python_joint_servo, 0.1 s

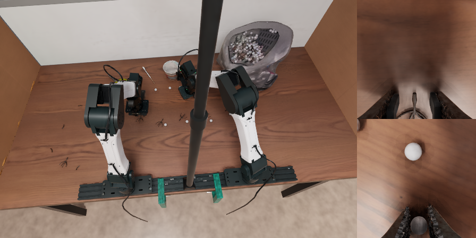R joints 26 127 85 -23 0 0, 458 -37 15, 38 17 -91, 42 -91 1, 13. L joints -9 111 65 -36 0 -2, 356 204 16, 13 0 -99, -11 -99 -1, 27. Camera -199 43 879, 51 -3 -86, -8 -100 -2
right.servo_j([0.449, 2.215, 1.482, -0.400, 0.007, -0.001])
right.gripper.move(0.013)
left.servo_j([-0.158, 1.934, 1.130, -0.634, -0.004, -0.028])
left.gripper.move(0.027)

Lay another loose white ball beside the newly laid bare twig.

right.servo_j([0.450, 2.202, 1.502, -0.429, 0.007, 0.000])
right.gripper.move(0.009)
left.servo_j([-0.155, 1.919, 1.156, -0.669, -0.003, -0.024])
